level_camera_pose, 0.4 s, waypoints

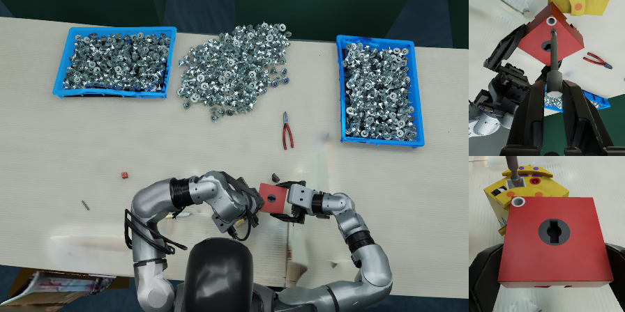R 122 1046 218, -85 50 18, 21 1 98, 72. L 67 948 200, 41 87 26, -56 1 83, 13. Camera 1158, 1 95 31, 100 -1 0
R530762305415550518521501598072 L517737300541587526444501583013

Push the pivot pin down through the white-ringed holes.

R530762305415550518521501598031 L517738300541587526444501583000
